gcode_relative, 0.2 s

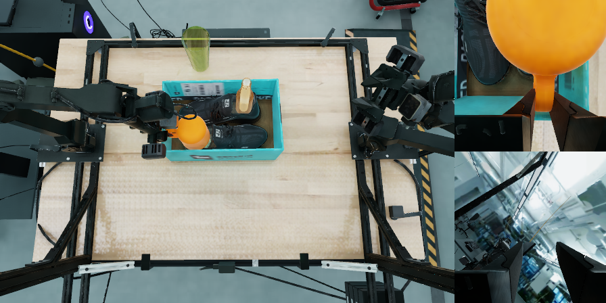R -9 -258 441, -20 87 45, 63 -24 74, 34. L -2 161 163, 0 -36 -93, -100 0 0, 13. Camera -244 -4 981, 22 0 -98, -1 -100 0

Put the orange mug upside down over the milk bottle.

T1 G91 G1 X0.0 Y0.0 Z0.0 A0.0 B0.0 C0.0 S34.5
T2 G91 G1 X0.3 Y-0.4 Z-3.9 A0.0 B0.0 C0.0 S0.0
